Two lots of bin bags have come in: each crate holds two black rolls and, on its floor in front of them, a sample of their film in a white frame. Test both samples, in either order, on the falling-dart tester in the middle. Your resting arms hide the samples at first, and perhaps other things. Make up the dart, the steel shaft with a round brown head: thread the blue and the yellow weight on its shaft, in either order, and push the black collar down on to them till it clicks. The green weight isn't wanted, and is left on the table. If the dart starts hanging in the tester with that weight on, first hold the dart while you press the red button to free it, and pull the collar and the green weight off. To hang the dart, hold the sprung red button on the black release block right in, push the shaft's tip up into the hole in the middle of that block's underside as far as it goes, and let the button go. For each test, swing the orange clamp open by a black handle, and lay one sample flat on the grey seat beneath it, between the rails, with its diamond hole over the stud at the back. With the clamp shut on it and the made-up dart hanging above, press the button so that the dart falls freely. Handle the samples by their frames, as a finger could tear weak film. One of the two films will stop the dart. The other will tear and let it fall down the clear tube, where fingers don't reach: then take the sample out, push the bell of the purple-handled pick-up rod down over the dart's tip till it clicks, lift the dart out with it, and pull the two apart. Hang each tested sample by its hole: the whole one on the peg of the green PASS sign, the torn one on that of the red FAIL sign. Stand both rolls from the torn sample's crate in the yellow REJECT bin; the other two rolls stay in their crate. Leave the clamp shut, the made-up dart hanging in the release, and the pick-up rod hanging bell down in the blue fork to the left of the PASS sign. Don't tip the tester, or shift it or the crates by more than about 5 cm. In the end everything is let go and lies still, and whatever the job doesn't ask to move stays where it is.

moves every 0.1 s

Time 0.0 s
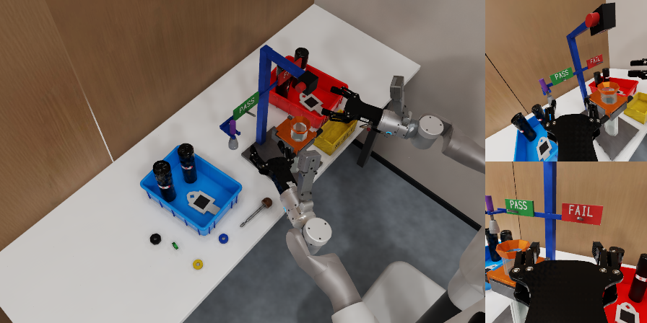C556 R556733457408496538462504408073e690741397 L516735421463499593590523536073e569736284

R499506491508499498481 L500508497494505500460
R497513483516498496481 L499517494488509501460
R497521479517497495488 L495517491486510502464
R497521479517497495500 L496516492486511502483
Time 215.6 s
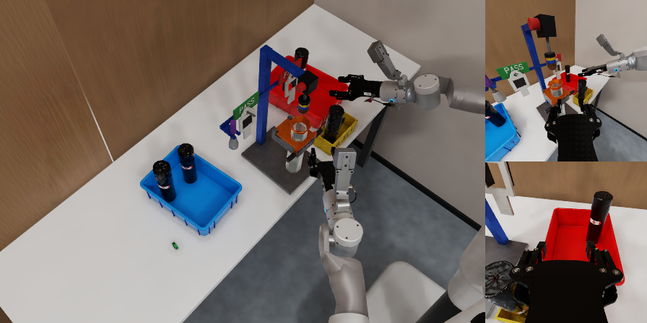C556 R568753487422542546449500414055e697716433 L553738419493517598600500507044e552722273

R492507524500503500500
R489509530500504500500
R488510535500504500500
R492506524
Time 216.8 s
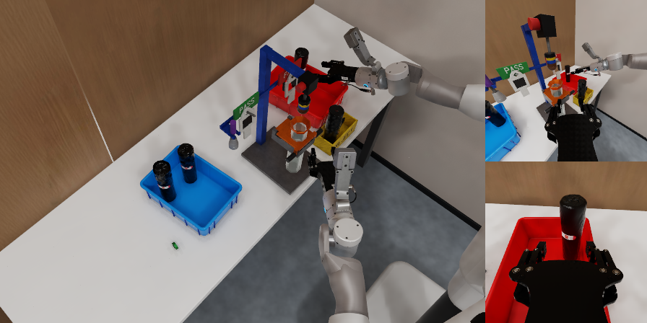C556 R558762511427542554440500420055e675720434 L553738419493517598600500507044e552722273

R498502509
R498502509500502500500
R498502508
R498501508
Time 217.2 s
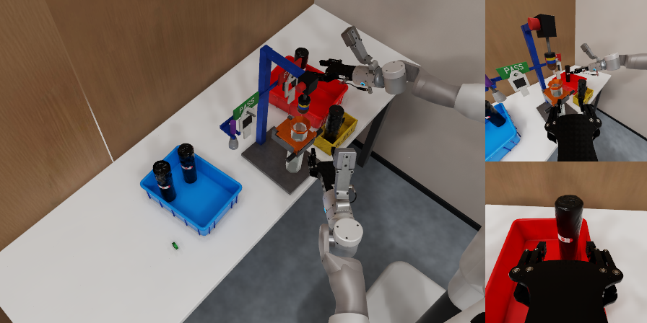C556 R557763514428543555439499421055e671719434 L553738419493517598600500507044e552722273

R499500506
R500499503
hold
hold
hold
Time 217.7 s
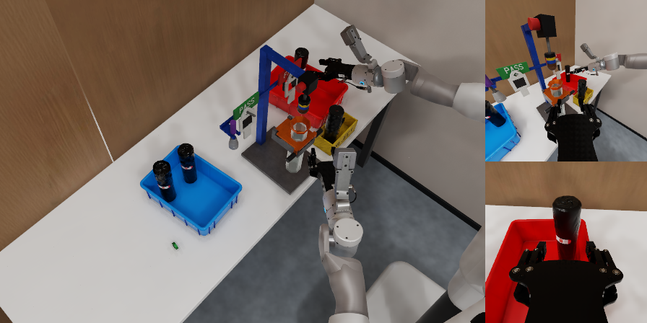C556 R557763515428543555439499421055e670719435 L553738419493517598600500507044e552722273

R494500507501501500514
R487500512501501500514
R482498513500500500509
R484497513
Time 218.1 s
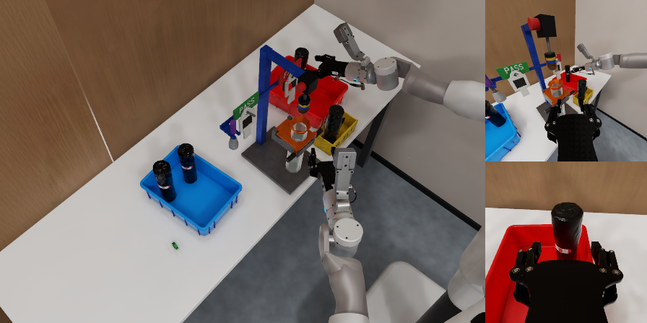C556 R553764519429543556439500421069e664718435 L553738419493517598600500507044e552722273

R487498512
R490499509
R492499507
R495499505
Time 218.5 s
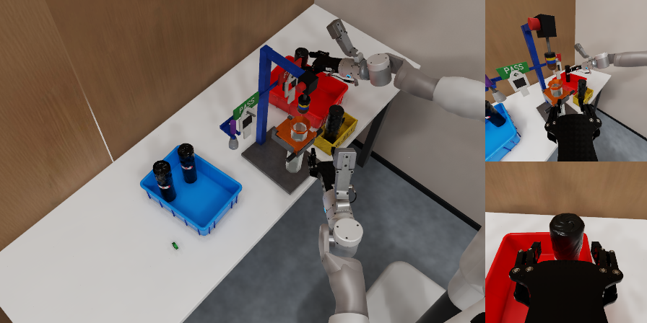C556 R548763522429542556439500421069e655715435 L553738419493517598600500507044e552722273

R496499504
R495499505
R494499505
R494499505
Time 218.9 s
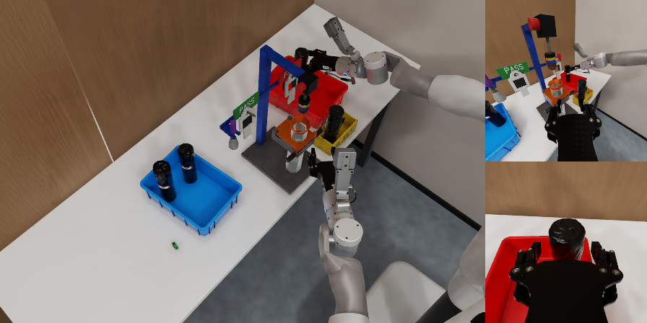C556 R546763524429542556439500421069e652713435 L553738419493517598600500507044e552722273

R496500504
R498499503
hold
hold
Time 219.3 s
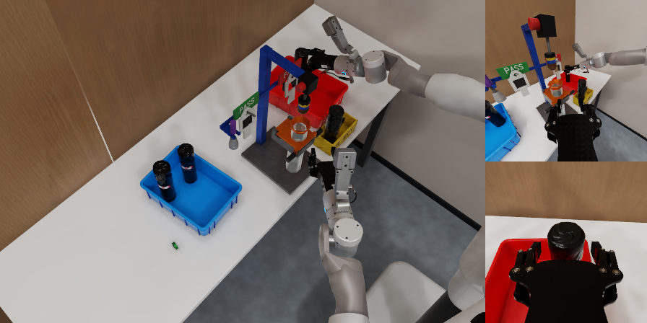C556 R545763525429542556438500421069e649712435 L553738419493517598600500507044e552722273

hold
hold
R500500500500500500460
R500500500500500500460
R500500500500500500460
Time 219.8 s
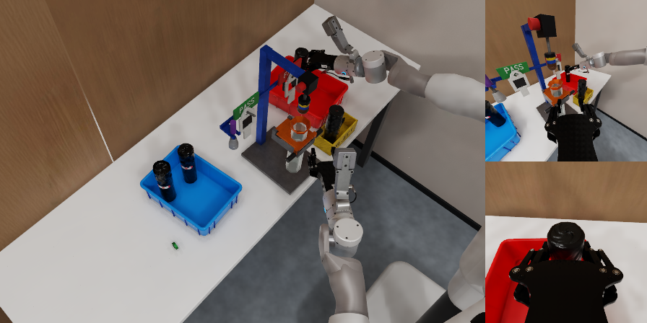C556 R545763525429542556438500421042e649712435 L553738419493517598600500507044e552722273

R500500500500500500460
R500500500500500500460
R500500500500500500460
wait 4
R500490500
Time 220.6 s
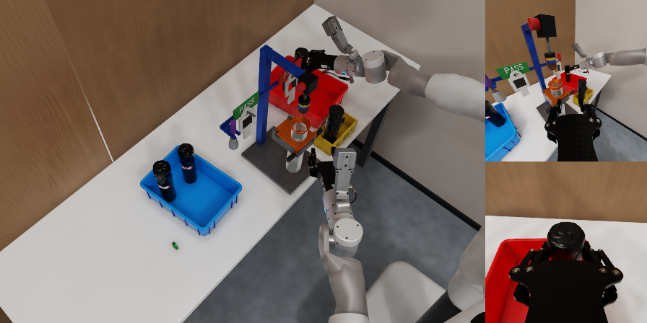C556 R545763525429543556439500421042e650712435 L553738419493517598600500507044e552722273

R500480500
R500464501
R500454500
R504456492501499501490
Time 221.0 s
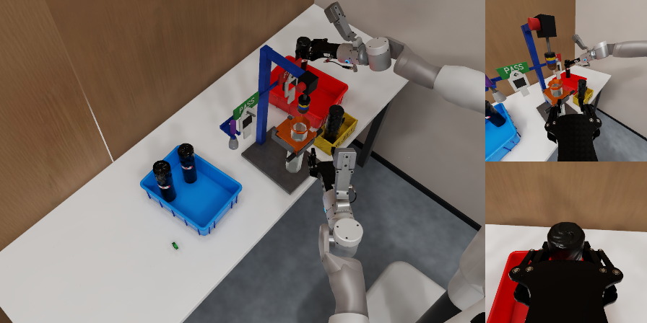C556 R545749524429543556439500421042e657711438 L553738419493517598600500507044e552722273

R509463484501497501490
R515483476500496501490
R519495472500496501490
R521503468500495499490
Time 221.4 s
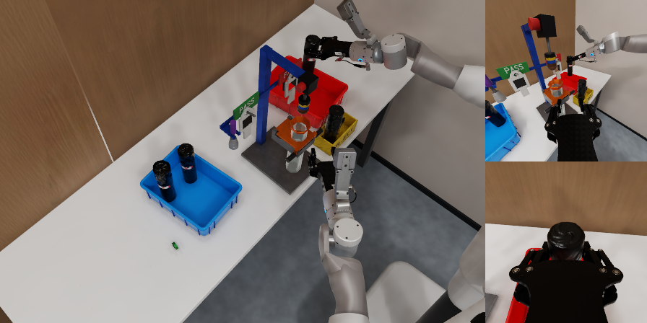C556 R551742514425542552443500418042e670713439 L553738419493517598600500507044e552722273

R514502480500497499490
R514501480500497500490
R517501473500496500490
R520502469500495500490
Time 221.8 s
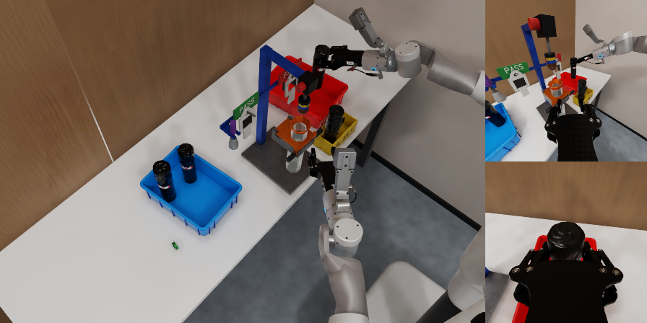C556 R557743504423542547448500415042e681715437 L553738419493517598600500507044e552722273

R514502479500497500490
R515501479500497500490e521504492
R517500473500496500490e527502491
R520502468500495500490
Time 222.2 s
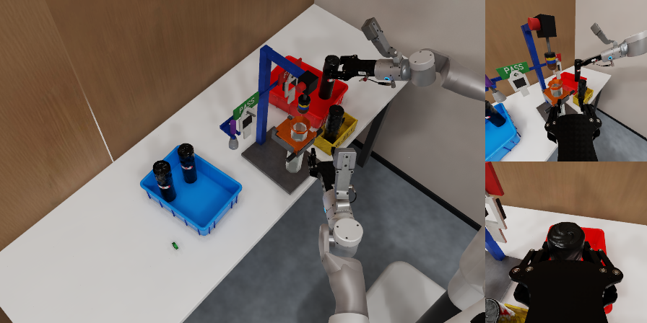C556 R563743496420542544452500412042e690715435 L553738419493517598600500507044e552722273

R514502479500497500490
R515502479500497499490
R518500473500496500490
R520501469501495500490
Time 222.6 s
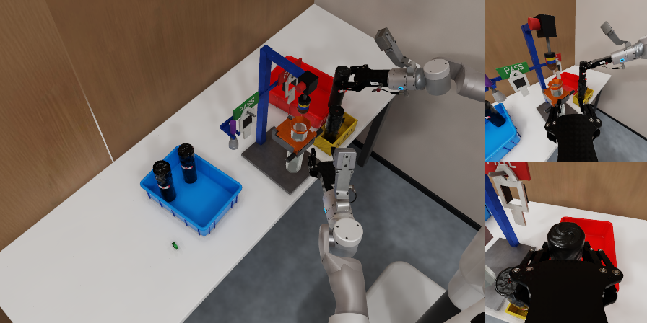C556 R570743484418542538458500409042e701713433 L553738419493517598600500507044e552722273

R514502479
R511513483500498500490
R511521483500498500490
R508519487
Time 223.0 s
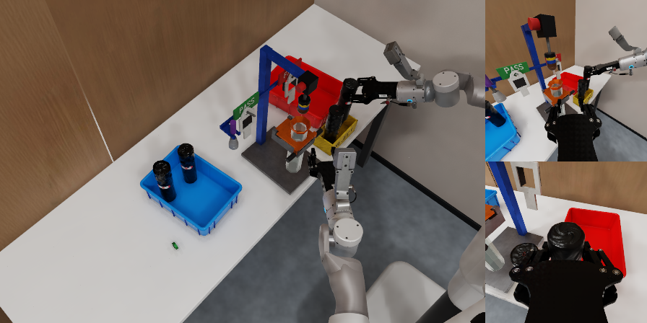C556 R575749477417542536460500408042e707711431 L553738419493517598600500507044e552722273

R503518494
R500518498
R501522499
R501517499
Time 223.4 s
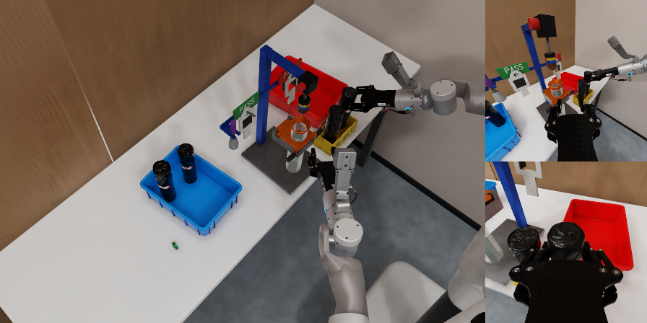C556 R575756476417542536461501408042e706713430 L553738419493517598600500507044e552722273

R500512500
R500510500
R500508500
R500508500
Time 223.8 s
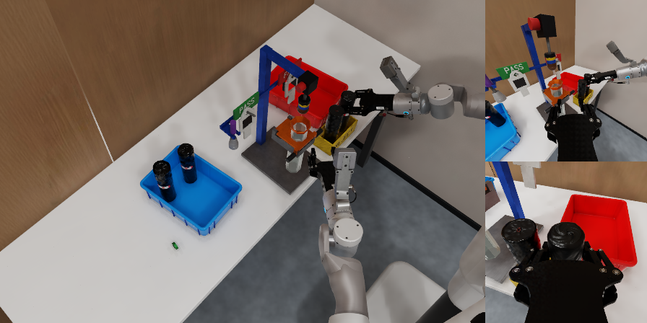C556 R575760477417542536461501408042e706714429 L553738419493517598600500507044e552722273

R500508499
R501508499
R500507500
R500504500
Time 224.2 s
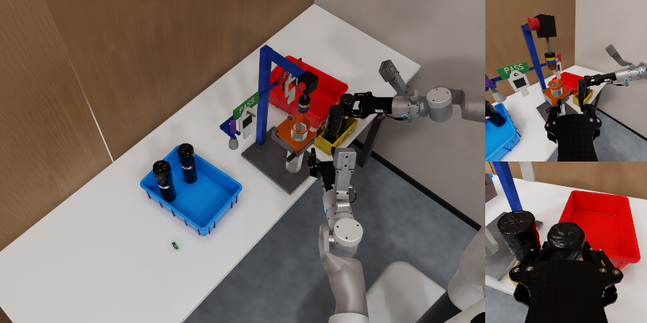C556 R575762476417542536461500408042e705715428 L553738419493517598600500507044e552722273

hold
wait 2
R500501499500500500514
R500501499500500500514
R501501500499500500512
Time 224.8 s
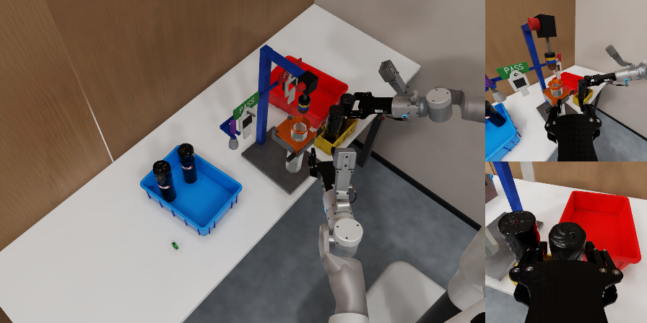C556 R575763476417542535461500408053e705715428 L553738419493517598600500507044e552722273

hold
hold
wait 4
R504495498
R509491496
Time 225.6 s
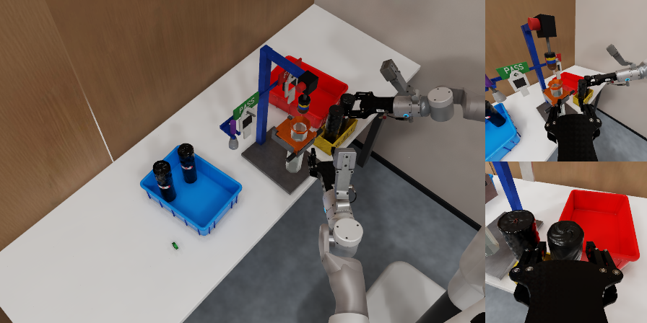C556 R576762476417543535461499408055e707713429 L553738419493517598600500507044e552722273

R518481491
R526474487
R528471486
R529473485
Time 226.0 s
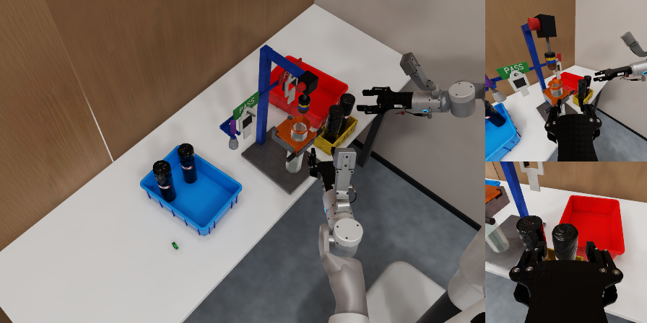C556 R587751472417542536460499408055e717702429 L553738419493517598600500507044e552722273

R522480488
R515488491
R507495495
R502499497
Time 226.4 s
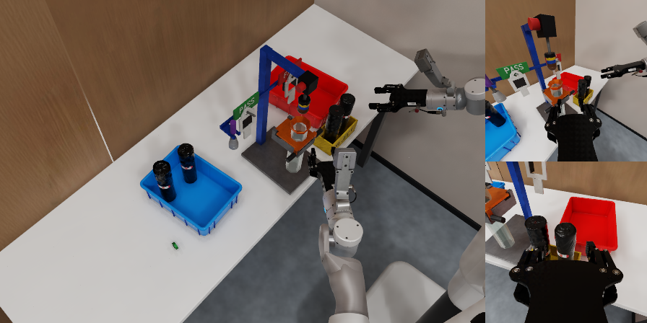C556 R592747470417543535461500408055e721690431 L553738419493517598600500507044e552722273

hold
R499499499
R499498499
R499498499
hold
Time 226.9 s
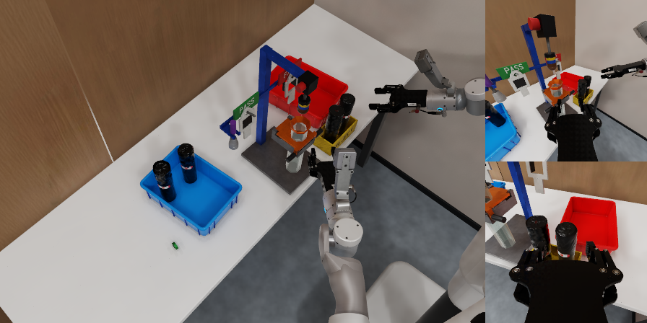C556 R592747469417543535461500408055e721690431 L553738419493517598600500507044e552722273

hold
hold
hold
hold
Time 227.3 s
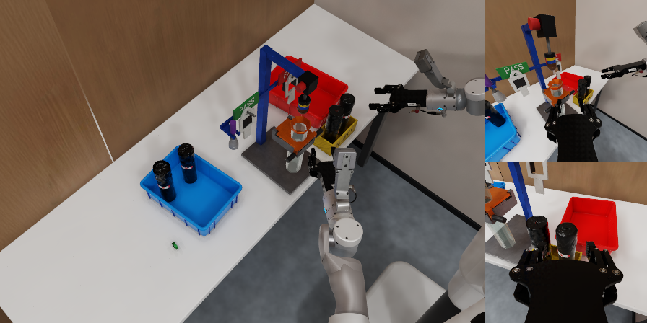C556 R592747469417543535461500408055e721690431 L553738419493517598600500507044e552722273

hold
hold
hold
hold
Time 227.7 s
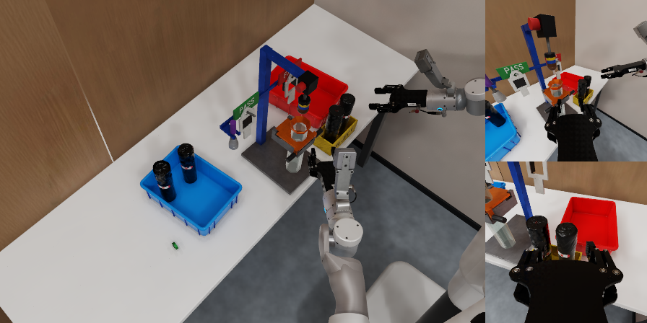C556 R592747469417543535461500408055e721690431 L553738419493517598600500507044e552722273

hold
hold
hold
hold
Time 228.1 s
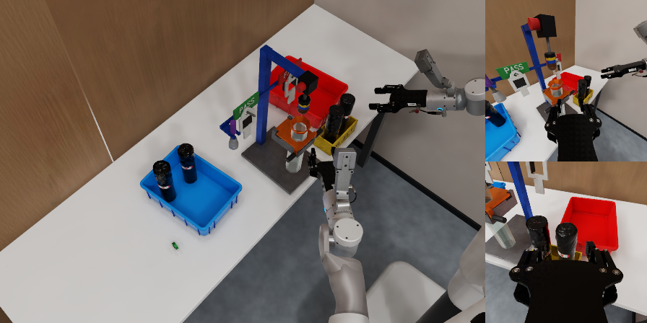C556 R592747469417543535461500408055e721690431 L553738419493517598600500507044e552722273

done
